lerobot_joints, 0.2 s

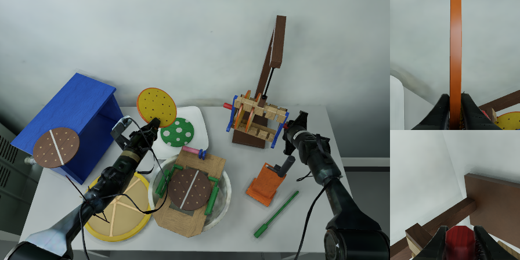R joints -2 93 -65 -4 18 110, 458 -311 189, 74 -4 -68, -64 29 -71, 17. L joints -19 87 -48 8 -27 -65, 432 129 262, 91 -36 -18, -7 -58 81, 6. Camera -2 -11 944, 51 2 -86, 0 -100 -2
{"right_j1.pos": -2.2, "right_j2.pos": 93.4, "right_j3.pos": -64.5, "right_j4.pos": -4.1, "right_j5.pos": 18.0, "right_j6.pos": 109.7, "right_grip.pos": 17, "left_j1.pos": -18.9, "left_j2.pos": 86.5, "left_j3.pos": -47.7, "left_j4.pos": 7.6, "left_j5.pos": -27.0, "left_j6.pos": -64.6, "left_grip.pos": 6}

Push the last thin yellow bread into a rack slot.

{"right_j1.pos": -2.2, "right_j2.pos": 93.4, "right_j3.pos": -64.5, "right_j4.pos": -4.1, "right_j5.pos": 18.0, "right_j6.pos": 109.7, "right_grip.pos": 0, "left_j1.pos": -22.2, "left_j2.pos": 83.7, "left_j3.pos": -49.7, "left_j4.pos": 18.3, "left_j5.pos": -18.8, "left_j6.pos": -69.4, "left_grip.pos": 0}
